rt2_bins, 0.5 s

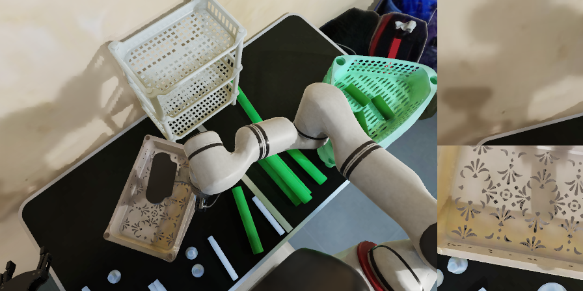R 309 -38 168, 5 8 -100, 70 -71 -2, 17. L 423 335 249, 79 -21 -58, -27 -96 -2, 63. Camera 190 5 908, 25 -21 -95, -64 -77 0

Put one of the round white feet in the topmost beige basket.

0 173 155 113 130 120 107 255 128 128 128 128 128 128 0
